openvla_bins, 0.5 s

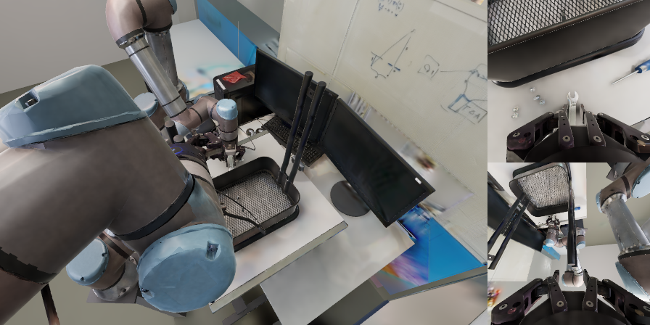R -123 -44 463, -26 -43 87, -96 23 -17, 55. L -60 3 1140, 1 67 74, -99 9 -7, 30. Camera 941, 0 -58 -81

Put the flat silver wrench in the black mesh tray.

128 128 128 128 128 128 159 128 128 129 128 128 128 0
